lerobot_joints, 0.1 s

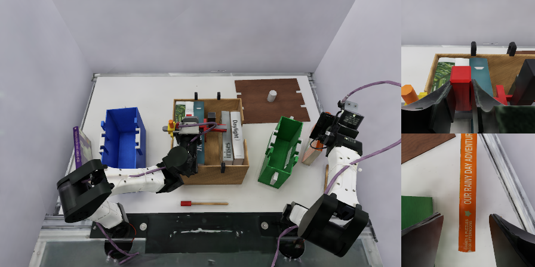R joints -27 66 52 -26 -2 -2, 291 -456 167, 68 -33 -65, -43 -90 1, 56. L joints -63 86 40 61 -61 12, 305 47 251, 99 -1 13, -2 -100 3, 20. Camera -162 15 944, 51 -1 -86, -1 -100 0
{"right_j1.pos": -27.4, "right_j2.pos": 66.2, "right_j3.pos": 51.5, "right_j4.pos": -26.0, "right_j5.pos": -1.5, "right_j6.pos": -1.9, "right_grip.pos": 65, "left_j1.pos": -63.2, "left_j2.pos": 86.0, "left_j3.pos": 40.2, "left_j4.pos": 61.2, "left_j5.pos": -61.1, "left_j6.pos": 11.7, "left_grip.pos": 23}

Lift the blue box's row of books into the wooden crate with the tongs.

{"right_j1.pos": -27.4, "right_j2.pos": 66.2, "right_j3.pos": 51.5, "right_j4.pos": -26.0, "right_j5.pos": -1.5, "right_j6.pos": -1.9, "right_grip.pos": 65, "left_j1.pos": -63.4, "left_j2.pos": 86.6, "left_j3.pos": 40.4, "left_j4.pos": 61.9, "left_j5.pos": -60.2, "left_j6.pos": 11.9, "left_grip.pos": 0}
